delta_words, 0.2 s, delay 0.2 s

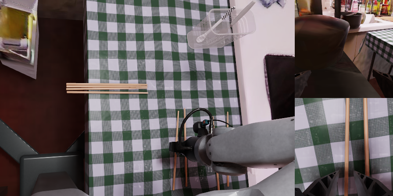R 373 815 -7, 0 100 0, 100 0 -9, 18. L -389 679 68, 31 30 90, 95 -3 -32, 83. Camera 857, 31 94 16, 95 -31 0

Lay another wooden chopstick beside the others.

R down 10 near 1 tipaway 0 open 2
